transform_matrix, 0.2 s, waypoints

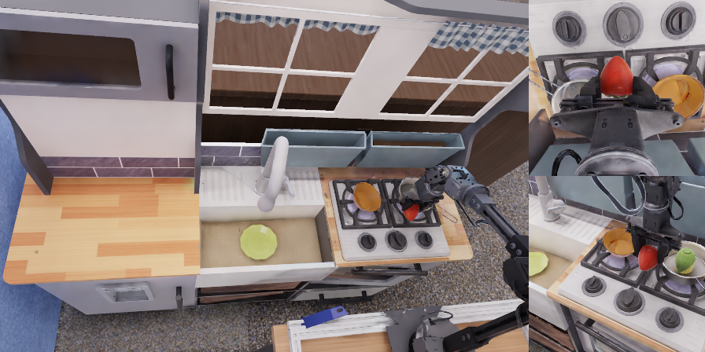R 308 -22 88, 1 -1 -100, 5 100 -1, 37. Camera -11 497 814, 47 -19 -86, -8 -98 18
matrix: -0.998 0.054 0.015 0.308 0.054 0.998 -0.007 -0.022 -0.015 -0.006 -1.000 0.088; gripper: 0.037

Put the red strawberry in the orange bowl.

matrix: -1.000 0.022 0.007 0.326 0.022 1.000 -0.009 0.012 -0.007 -0.009 -1.000 0.086; gripper: 0.000
